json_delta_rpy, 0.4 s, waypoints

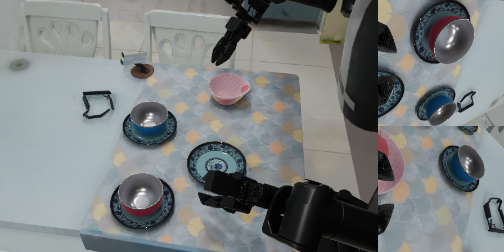R 436 -336 116, 47 54 -69, 47 -82 -32, 32. L 407 226 130, 64 -49 -59, -15 -83 53, 31. Camera 343 879 995, 11 -70 -70, -99 -15 0

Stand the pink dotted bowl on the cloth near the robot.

{"right": {"position": {"x": -11.4, "y": 7.7, "z": -39.2}, "rotation": {"roll": 0.1, "pitch": 0.1, "yaw": -0.1}, "grip": 0.35}, "left": {"rotation": {"roll": 0.0, "pitch": 0.1, "yaw": -0.1}, "grip": 0.35}}
